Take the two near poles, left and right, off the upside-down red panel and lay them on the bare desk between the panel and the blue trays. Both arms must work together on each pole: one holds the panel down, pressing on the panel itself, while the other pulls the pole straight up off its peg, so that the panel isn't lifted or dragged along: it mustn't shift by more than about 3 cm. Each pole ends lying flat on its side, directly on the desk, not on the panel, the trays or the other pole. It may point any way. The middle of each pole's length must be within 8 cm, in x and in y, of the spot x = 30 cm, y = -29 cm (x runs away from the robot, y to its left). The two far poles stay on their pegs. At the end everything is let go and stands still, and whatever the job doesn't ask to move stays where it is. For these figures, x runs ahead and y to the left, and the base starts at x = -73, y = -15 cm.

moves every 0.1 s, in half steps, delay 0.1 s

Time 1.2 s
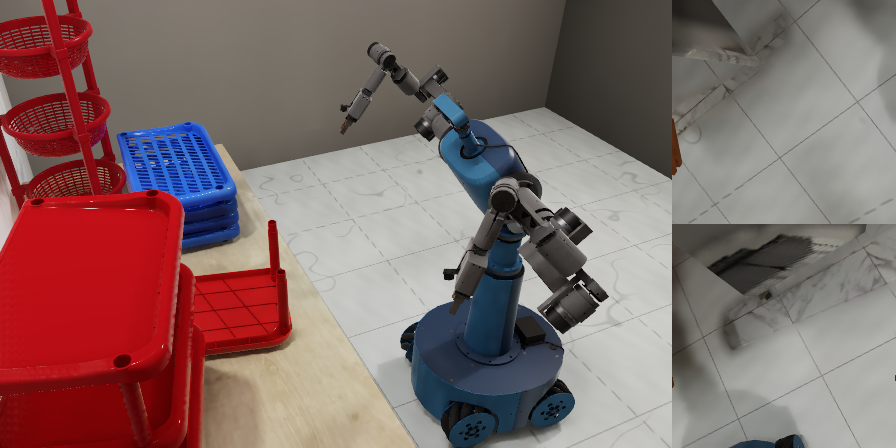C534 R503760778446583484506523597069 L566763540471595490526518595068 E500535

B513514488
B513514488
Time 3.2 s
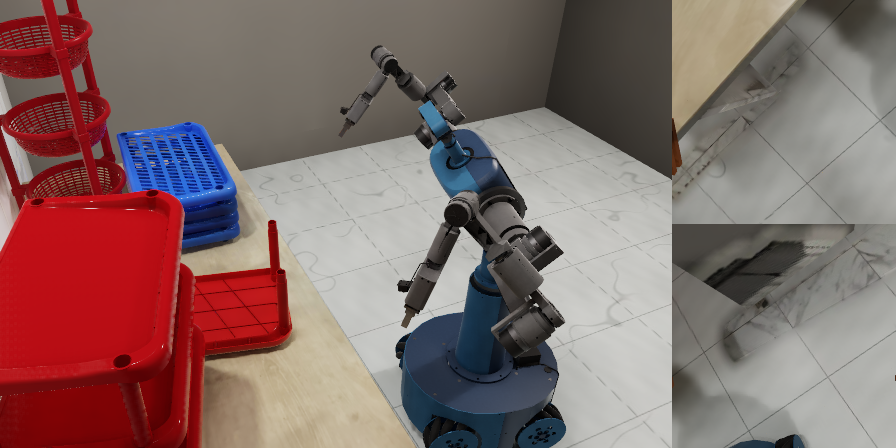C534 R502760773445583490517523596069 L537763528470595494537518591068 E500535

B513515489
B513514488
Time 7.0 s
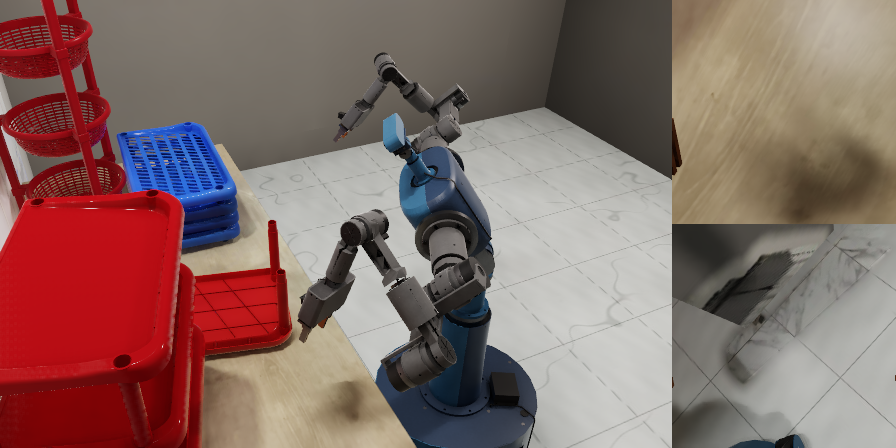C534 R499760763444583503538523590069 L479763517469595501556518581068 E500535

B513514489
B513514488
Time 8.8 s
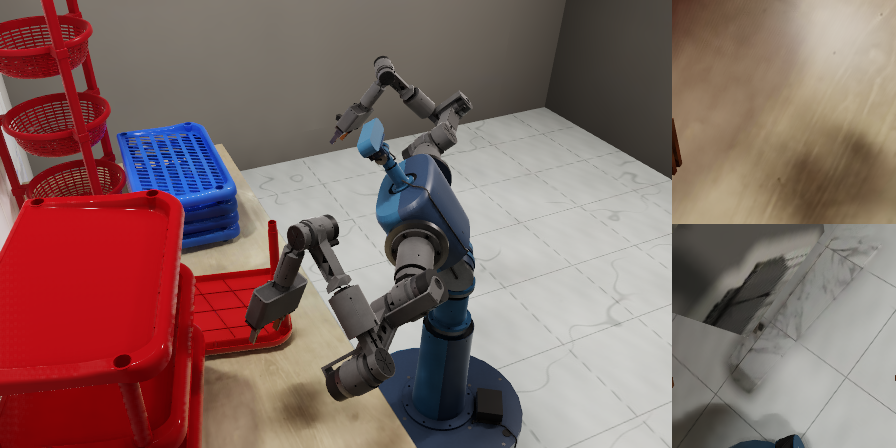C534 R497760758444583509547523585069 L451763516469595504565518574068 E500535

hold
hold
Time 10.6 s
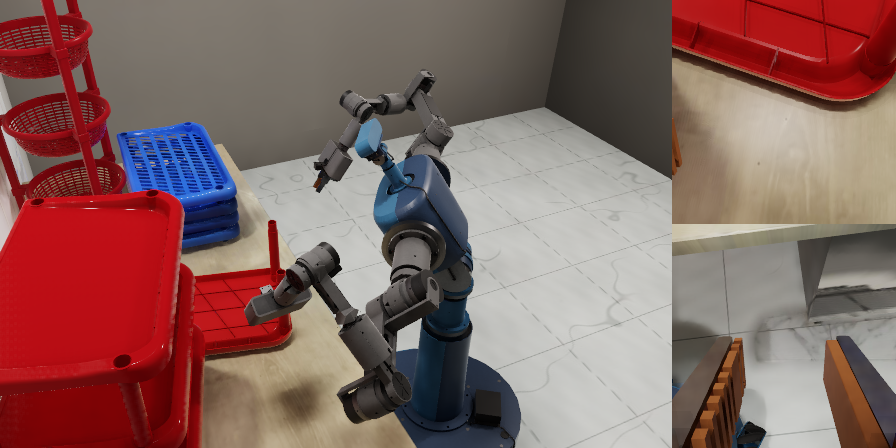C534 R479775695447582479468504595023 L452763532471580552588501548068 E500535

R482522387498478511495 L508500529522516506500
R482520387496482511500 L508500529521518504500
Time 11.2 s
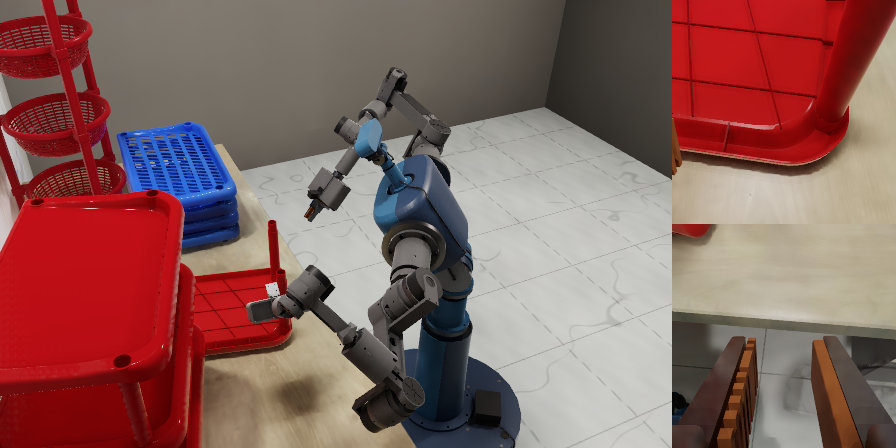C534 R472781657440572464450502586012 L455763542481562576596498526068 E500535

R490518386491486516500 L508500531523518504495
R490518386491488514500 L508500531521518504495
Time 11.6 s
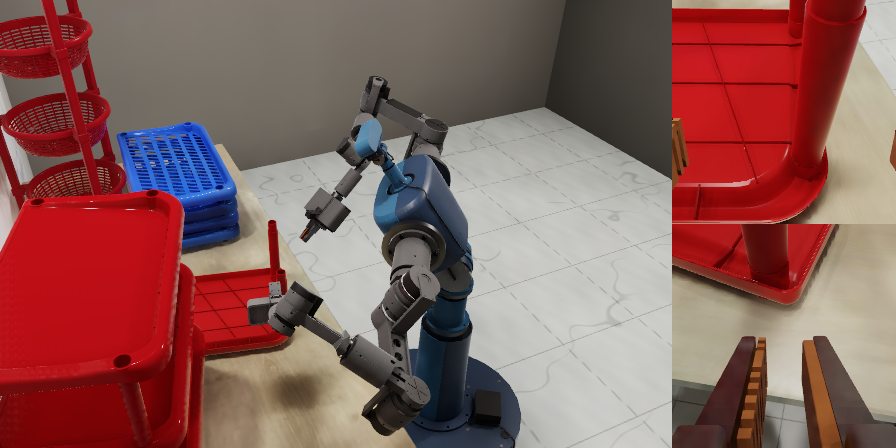C534 R469785633436562454443502582011 L457763548489548587599499513064 E500535

R492518385491488516500 L506500521515512503500
R490518386491488514500 L506500519513510502500
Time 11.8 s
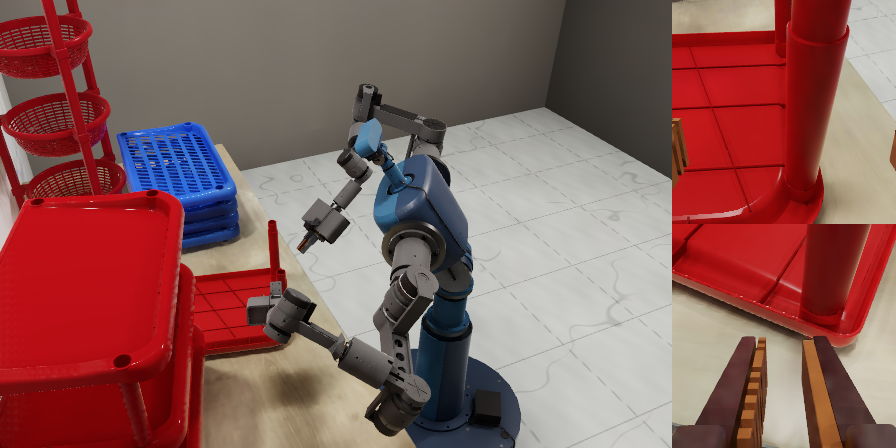C534 R468786624435558451440501580011 L457763550492544589600500509064 E500535

R482520387491488514495 L505500515511508502500
R476520389491490514495 L504500511508506500500
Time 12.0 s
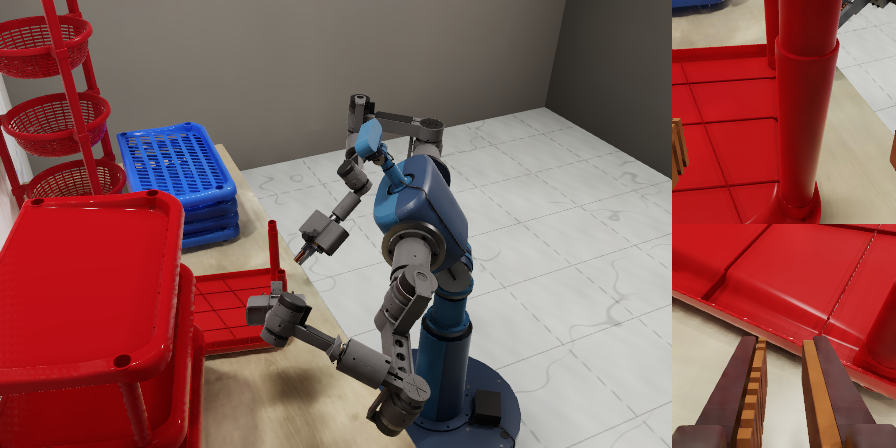C534 R465788610434551445436500577004 L458763552496539592600500504064 E500535

R460522398490494512496 L501500506
R447522405490494512500
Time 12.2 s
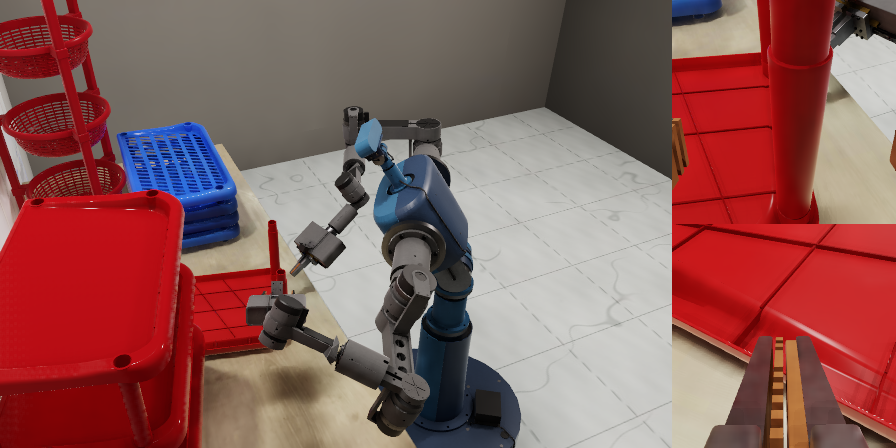C534 R462790602433547443435500576000 L458763553497538593600500503064 E500535

R438522423492496510500
R435522437493498507500
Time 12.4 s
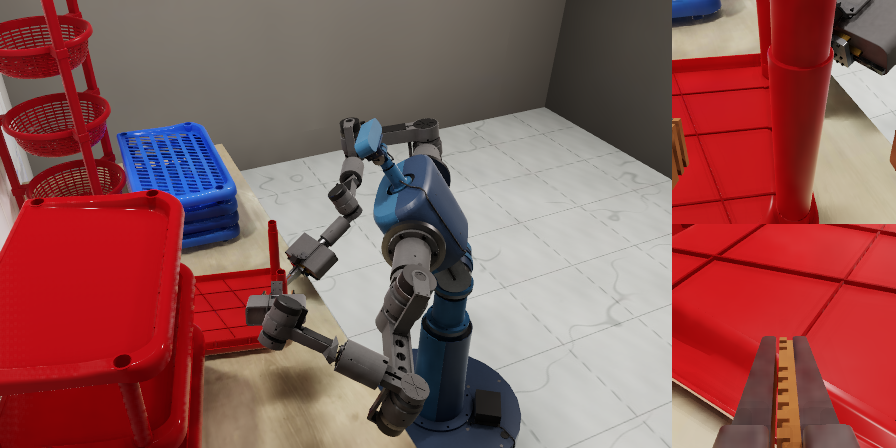C534 R453792591432541439434500575000 L458763553497538593600500503064 E500535

R458528463495500505500
R484534483
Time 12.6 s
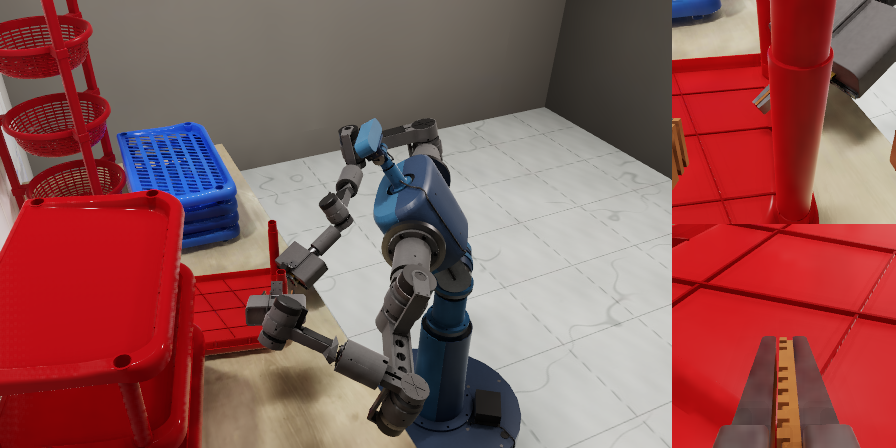C534 R448794587431539439434499575000 L458763553497538593600500503064 E500535

R495528493
R500520498
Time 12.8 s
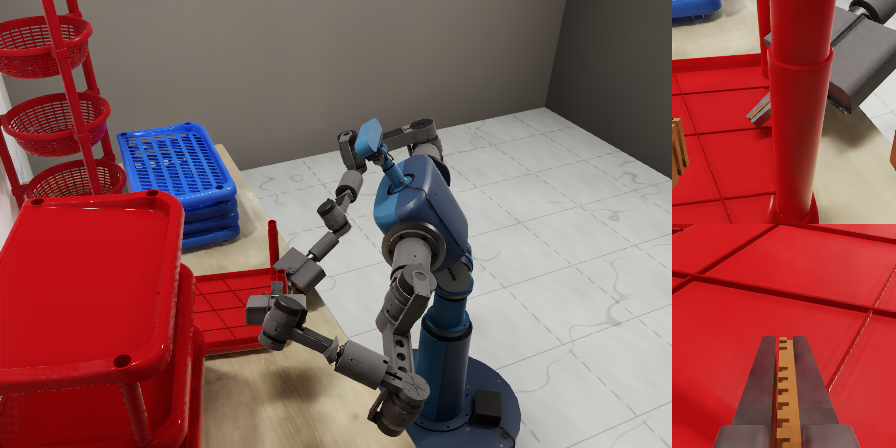C534 R447798586431538439433500575000 L458763553497538593600500503064 E500535

R502510500
hold
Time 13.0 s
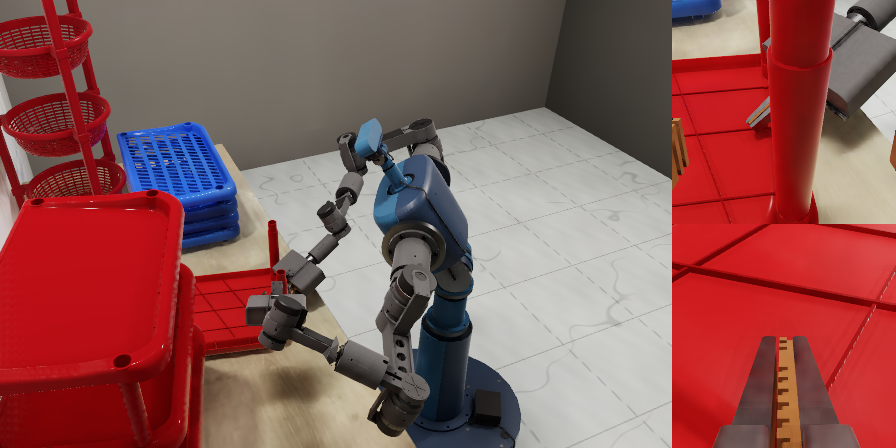C534 R447799585431537438433499574000 L458763553497538593600500503064 E500535

hold
hold
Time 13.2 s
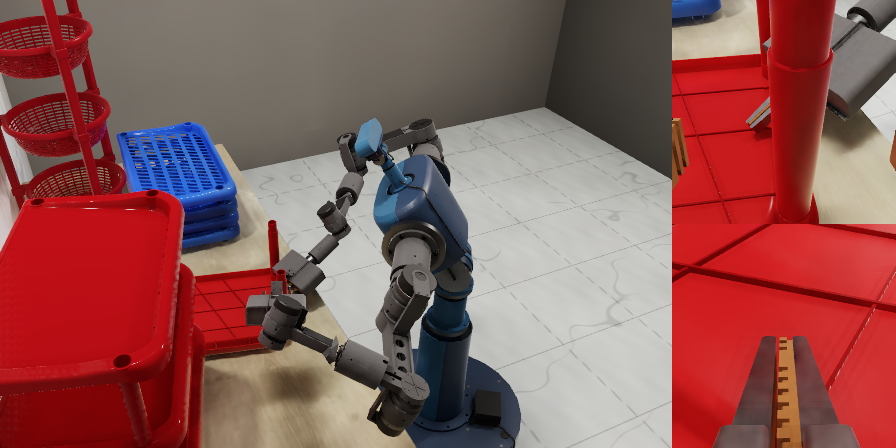C534 R447799585431537438433499574000 L458763553497538593600500503064 E500535

R500502500 L503510518
R500500500 L505518534
L503524546500502498490
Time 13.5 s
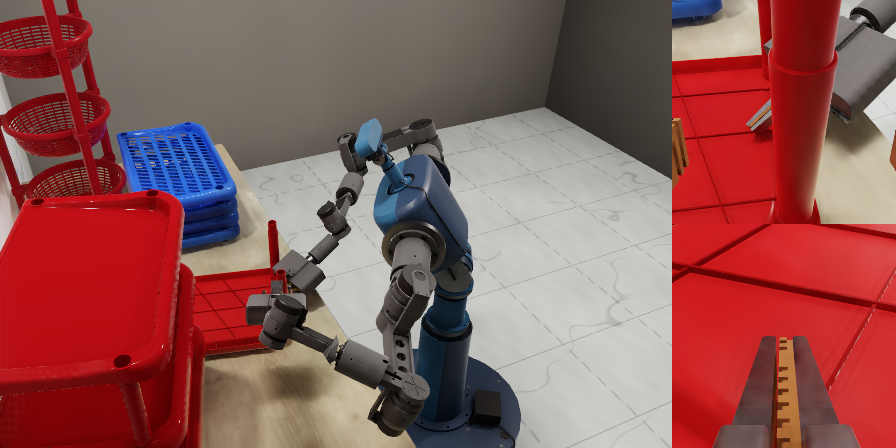C534 R447799585431537438433499574000 L458765556497537593600500503064 E500535

L503526555500502498490
L501522547500502500491
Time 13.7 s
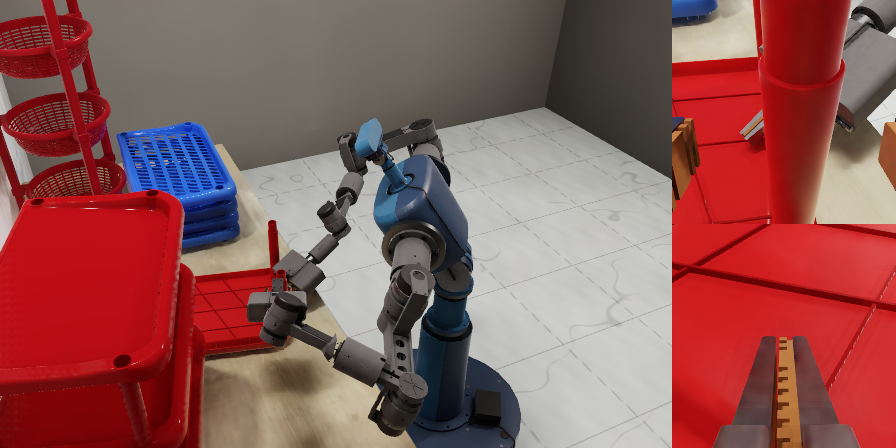C534 R447799585431537438433499574000 L458767561497537593600500503055 E500535

L501516535500500500494
L500508518500500500460
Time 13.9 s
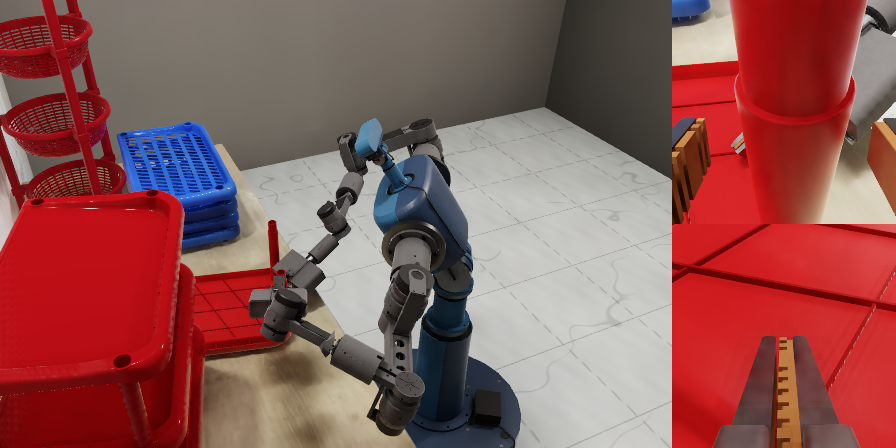C534 R447799585431537438433499574000 L459769565498537593600500502049 E500535

L501502506500500500460
L500500500500500500472
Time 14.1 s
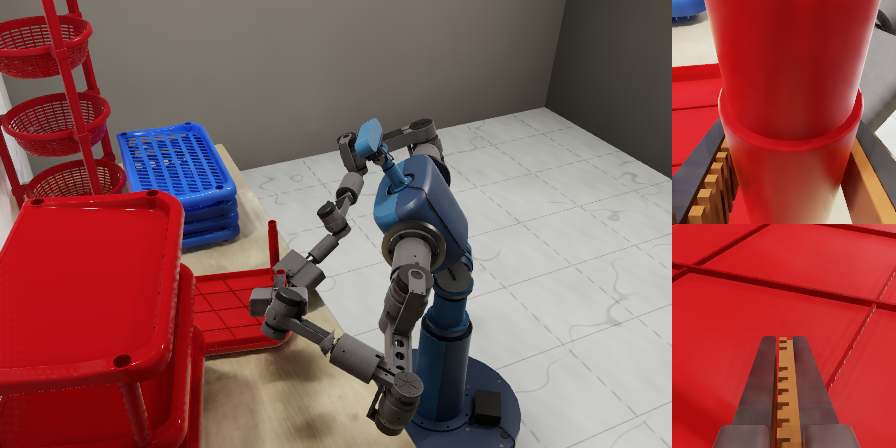C534 R447799585431537438433499574000 L459769567498537593600500502028 E500535

L500500500500500500472
L500500500500500500472
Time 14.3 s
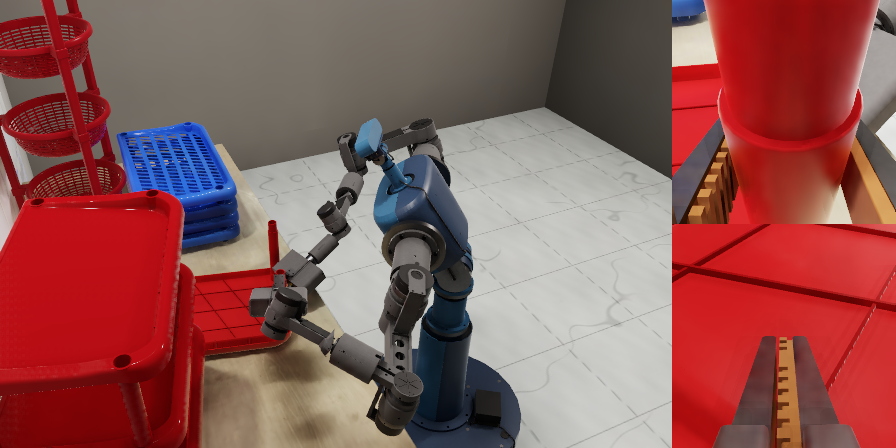C534 R447799585431537438433499574000 L459769567498537593600500502028 E500535

L500494500
L500486500
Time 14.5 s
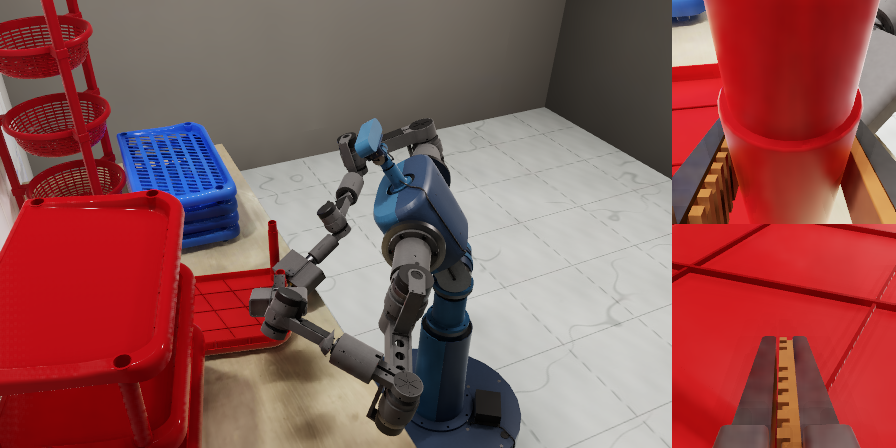C534 R447799585431537438433499574000 L459769567498537593600500502028 E500535

L500472500
L500460500
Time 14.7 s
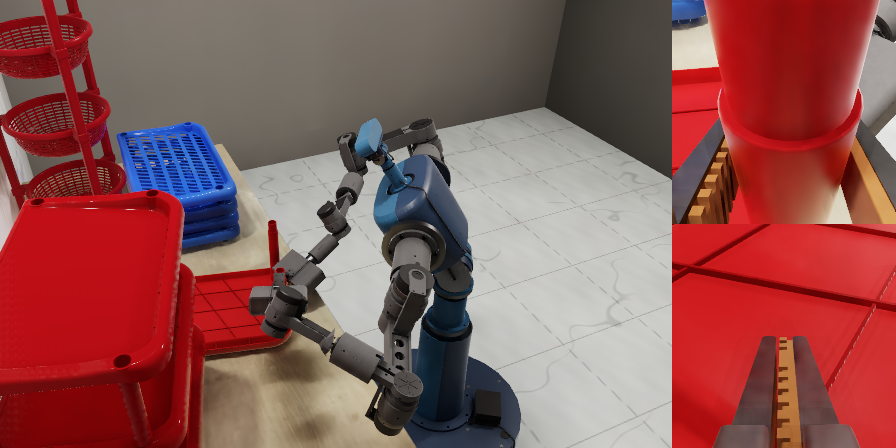C534 R447799585431537438433499574000 L459767567498537593600500502028 E500535

L498454500
L498454500
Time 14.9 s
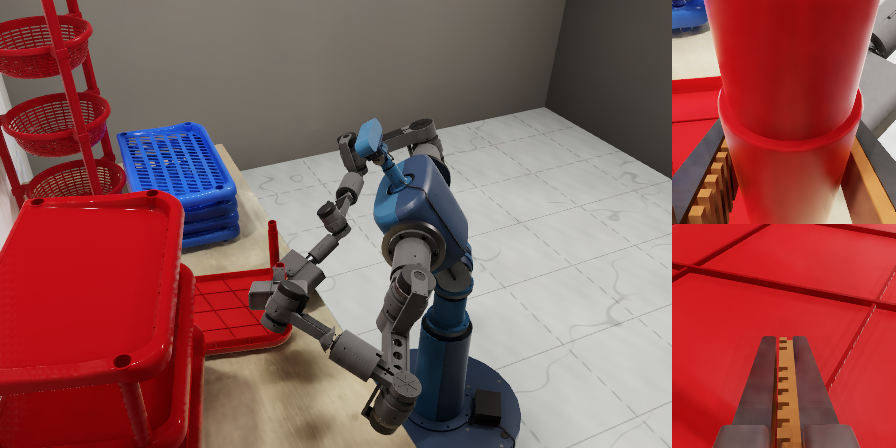C534 R447799585431537438433499574000 L459762567498537593600500502028 E500535

L500464500
L500476500
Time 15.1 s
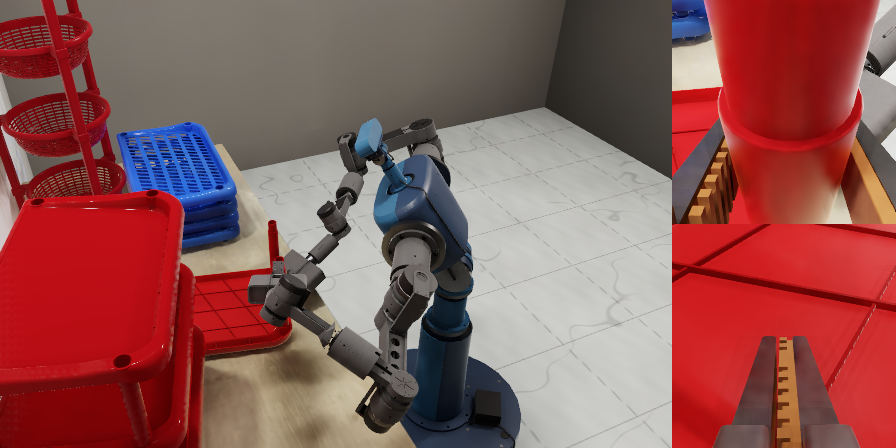C534 R447799585431537438433499574000 L459757567498537593600500502028 E500535

L500488500
hold
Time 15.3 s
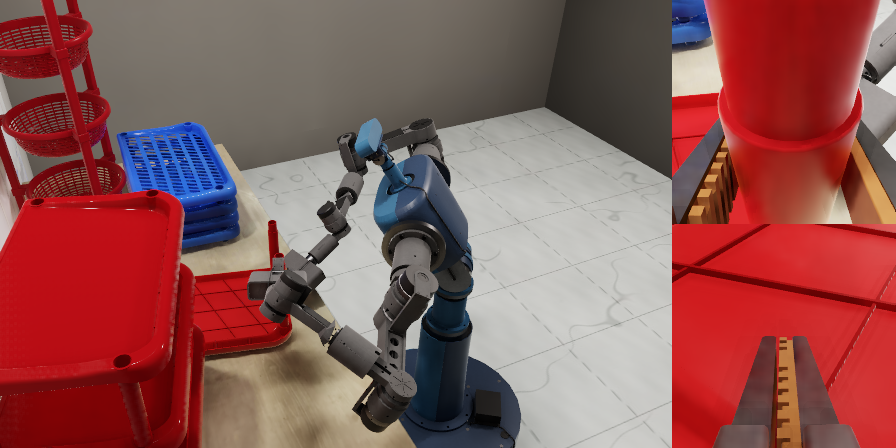C534 R447799585431537438433499574000 L459756567498537593600500502028 E500535

hold
hold
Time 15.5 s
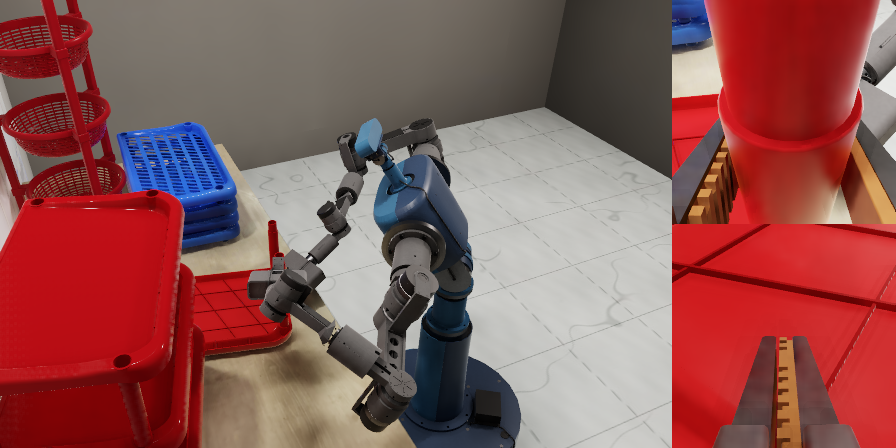C534 R447799585431537438433499574000 L459756567498537593600500502028 E500535

L486502513494504509490
L472502526487508519490
L459502541483514528490
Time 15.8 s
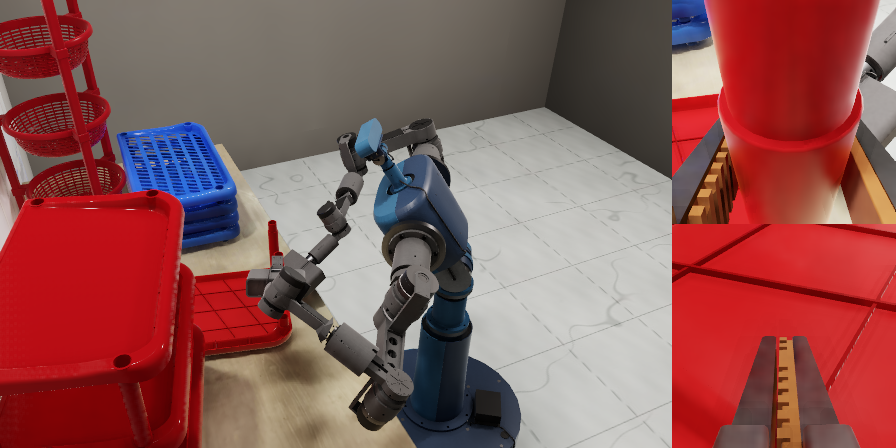C534 R447799585431537438433499574000 L457756569498540592600505500028 E500535

L449502551479516537490
L446502557475518540490
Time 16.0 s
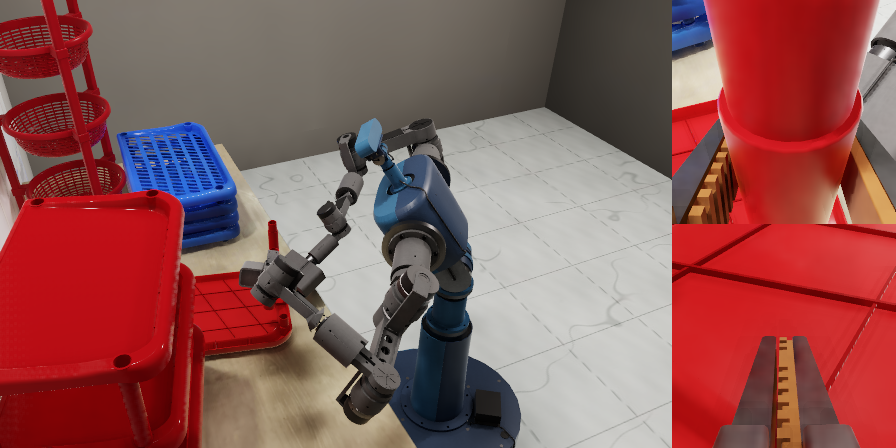C534 R447799585431537438433499574000 L452756573497546589598516494028 E500535

L444502558475518540490
L444502558475518540490
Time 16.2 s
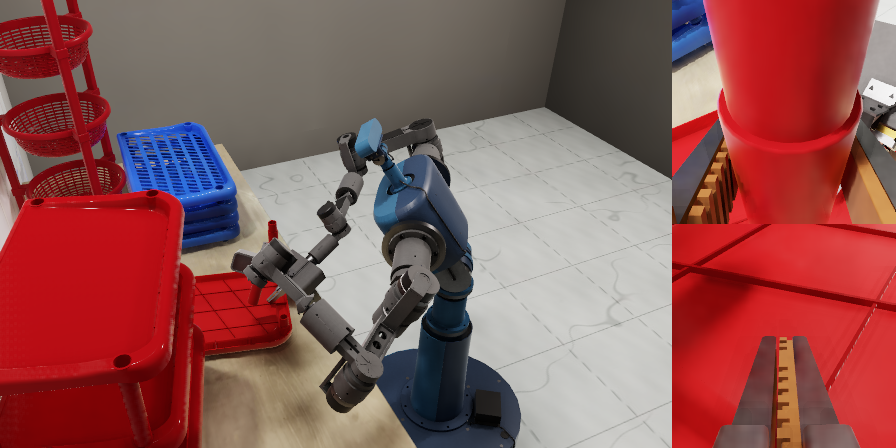C534 R447799585431537438433499574000 L444756580495555583593533484028 E500535

L444502558475518540490
L446512568477518539490
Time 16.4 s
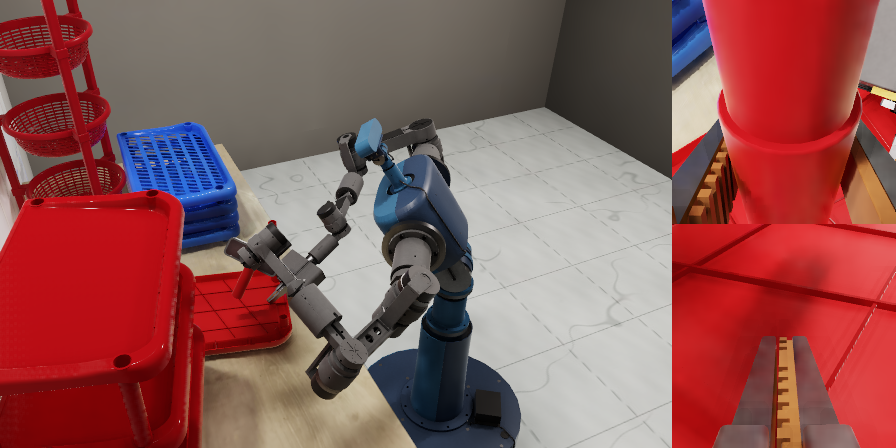C534 R447799585431537438433499574000 L440756585492560579588542477028 E500535

L445522574477518541490
L449534581477516539490
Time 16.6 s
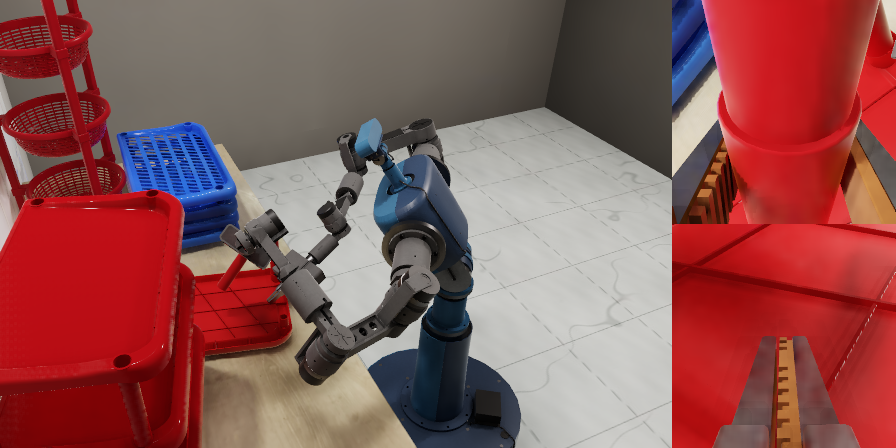C534 R447799585431537438433499574000 L432758594486566574576555465028 E500535

L453542585478516535490
L460550587479516531490
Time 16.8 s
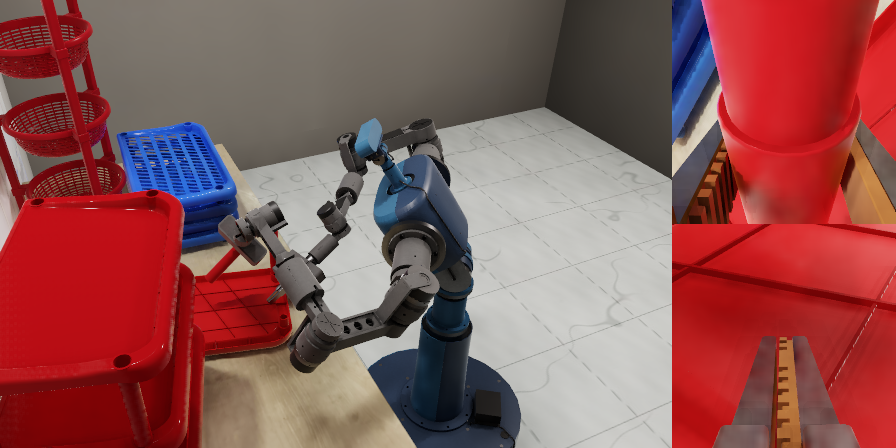C534 R447799585431537438433499574000 L427762603481570569566561456028 E500535

L464554587481514528490
L466556586483512528490
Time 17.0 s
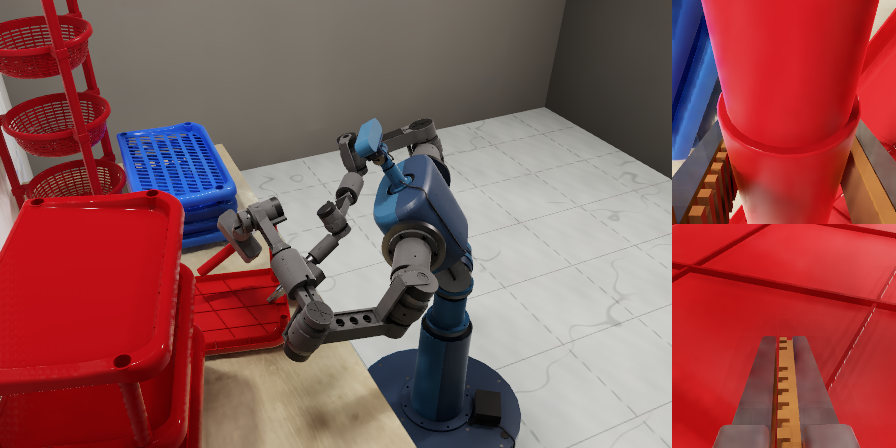C534 R447799585431537438433499574000 L423766609478572566559564450028 E500535

L468558586485512527490
L468558586485512527490
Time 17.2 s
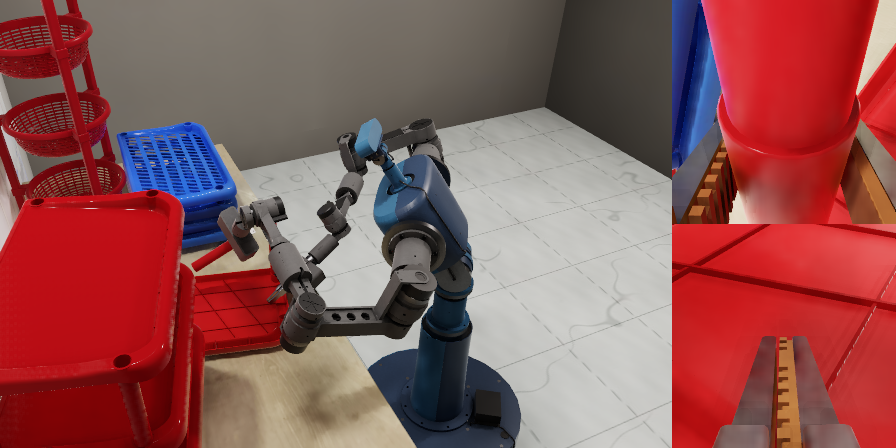C534 R447799585431537438433499574000 L420772618473573562550566444028 E500535

L468558586483512526490
L470558585483512526490
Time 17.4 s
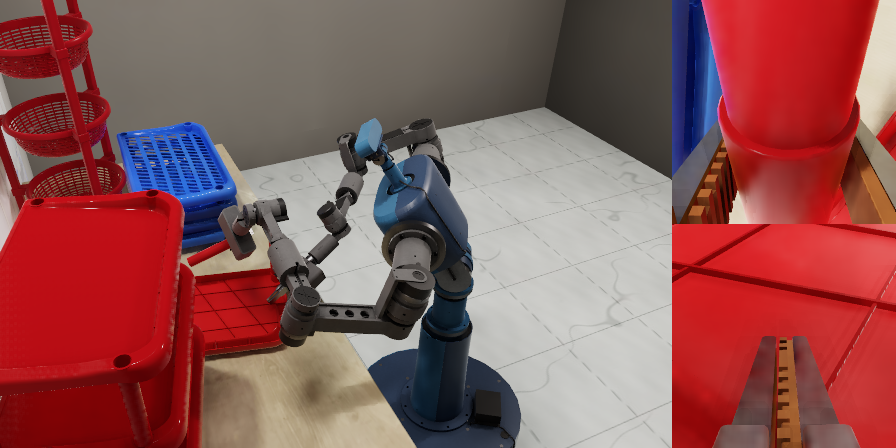C534 R447799585431537438433499574000 L415779629467574558539567437028 E500535

L474560585485512525490
L483566569488510521490
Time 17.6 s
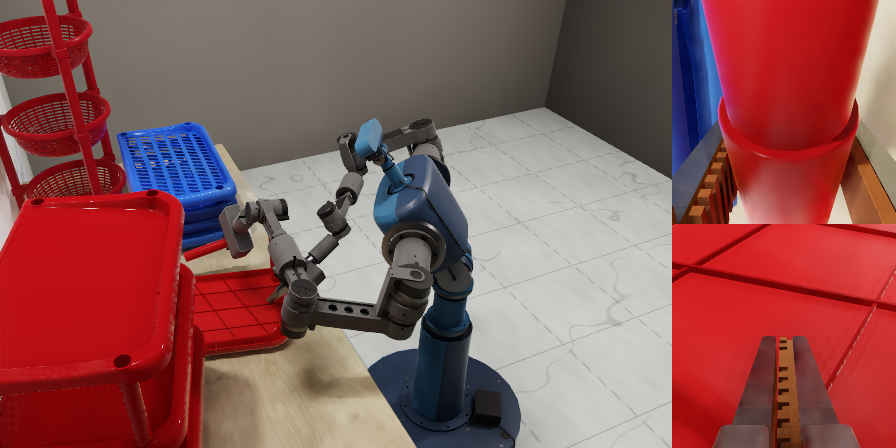C534 R447799585431537438433499574000 L412784636463574556532567433028 E500535

L491570557491508516490
L497564537494506509490
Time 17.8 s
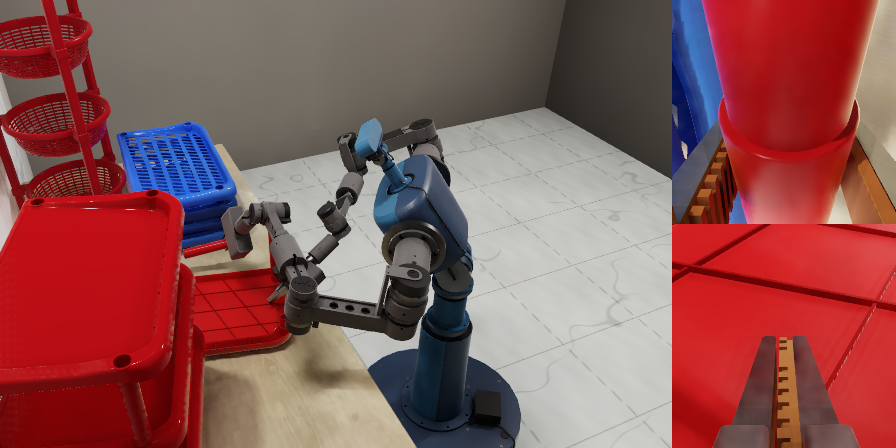C534 R447799585431537438433499574000 L410793644459573554523566428028 E500535

L505556526
L502538512
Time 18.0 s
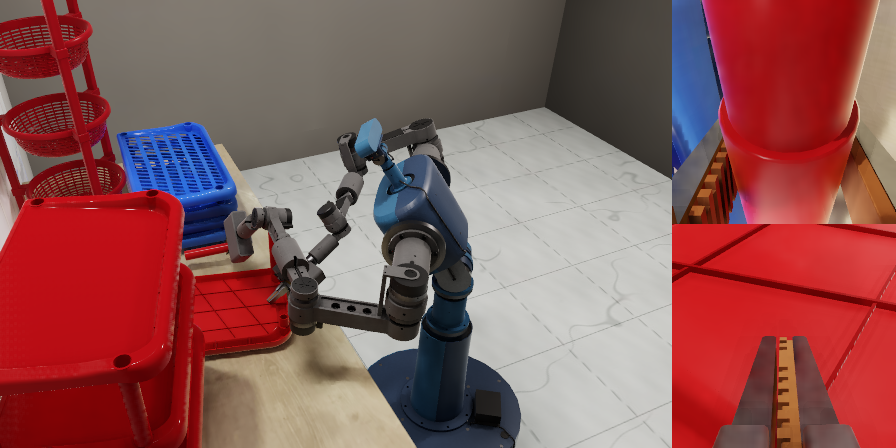C534 R447799585431537438433499574000 L410799646458574553521565427028 E500535

L502528508
L498514502
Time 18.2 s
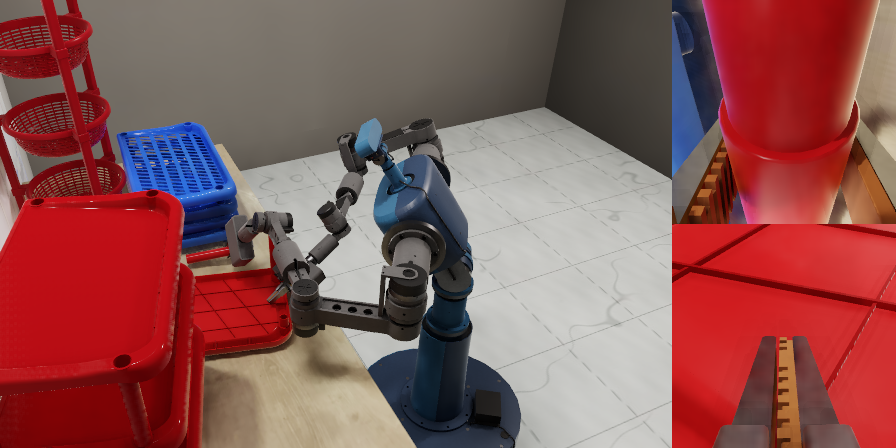C534 R447799585431537438433499574000 L410801647459574554521565427028 E500535

L500504502
L500502500
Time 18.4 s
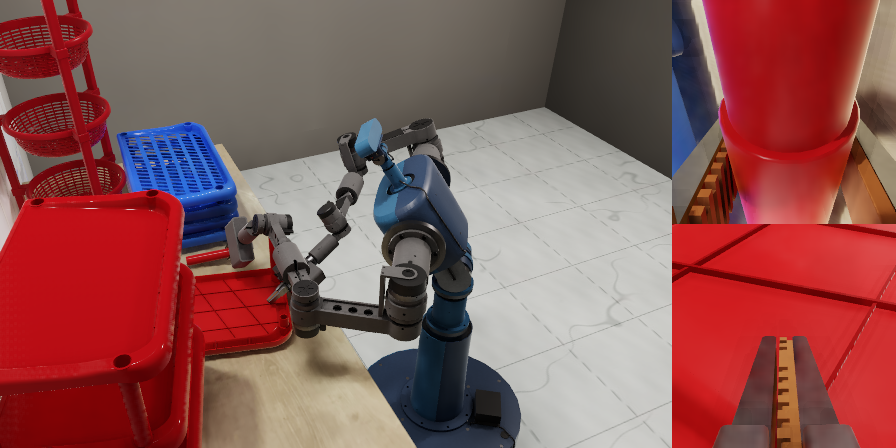C534 R447799585431537438433499574000 L410802647459574553522565427028 E500535

hold
hold
L500500500500500500514
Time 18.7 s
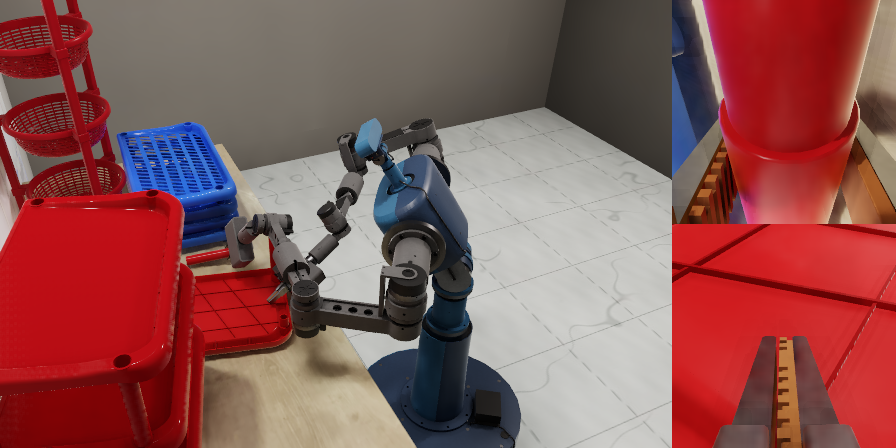C534 R447799585431537438433499574000 L410802647459574554522565427028 E500535

L500500500500500500509
L500500500500500500506
